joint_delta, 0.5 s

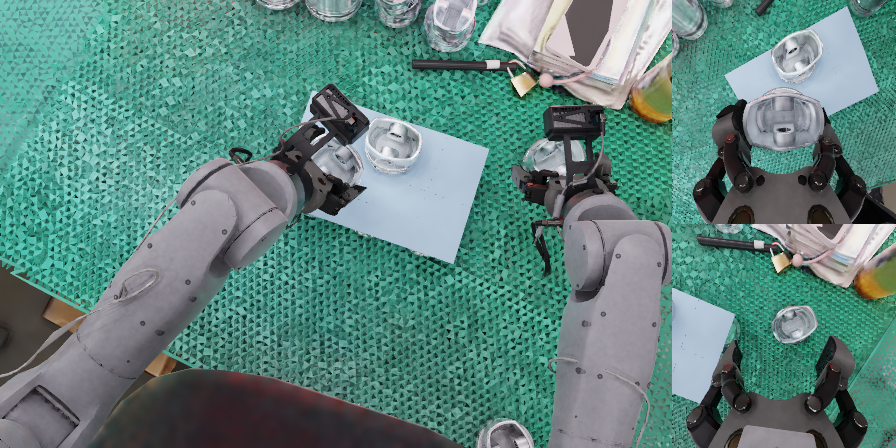R joints -63 -78 79 -78 -75 -13 56, 555 -194 95, 57 23 -78, 37 -93 0, 107. L joints 79 -84 -69 -104 81 -4 -65, 444 90 138, 55 -27 -79, -44 -90 0, 82. Camera 203 3 1075, 18 6 -98, 34 -94 0

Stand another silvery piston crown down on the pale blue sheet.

R504512511515505493487501 L509479561470520497480460
